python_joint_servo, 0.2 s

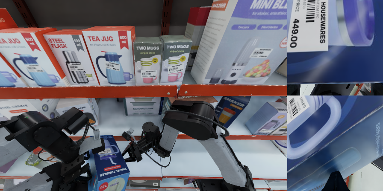R joints 58 133 45 74 -61 39, 100 122 363, -49 86 -11, 59 23 -77, 0. L joints -28 43 37 -81 17 29, 56 225 430, -10 -28 -95, -83 -50 23, 81. Camera -76 12 883, 77 1 -64, 1 -100 -1
right.servo_j([1.007, 2.328, 0.787, 1.299, -1.070, 0.675])
right.gripper.move(0.000)
left.servo_j([-0.492, 0.750, 0.645, -1.411, 0.298, 0.504])
left.gripper.move(0.081)

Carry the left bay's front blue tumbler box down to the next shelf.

right.servo_j([1.000, 2.175, 0.786, 1.285, -1.206, 0.531])
left.servo_j([-0.485, 0.746, 0.706, -1.342, 0.484, 0.677])
